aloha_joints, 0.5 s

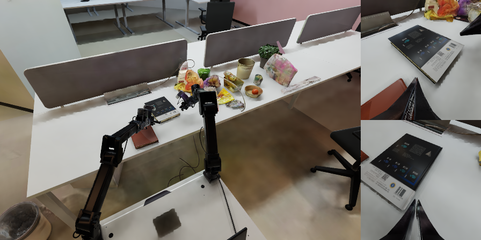R joints -21 134 106 -32 -36 -46, 551 -413 51, 58 40 -71, 56 -83 -2, 0. L joints -42 157 135 -8 -1 2, 537 -181 46, 63 -57 -53, -67 -74 0, 0. Camera -381 94 906, 65 -35 -68, -47 -88 0
[-0.732, 2.738, 2.351, -0.143, -0.023, 0.029, 0.00, -0.373, 2.337, 1.850, -0.562, -0.635, -0.795, 0.00]

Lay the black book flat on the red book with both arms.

[-0.729, 2.743, 2.350, -0.131, -0.002, 0.038, 0.00, -0.372, 2.325, 1.839, -0.568, -0.623, -0.806, 0.00]
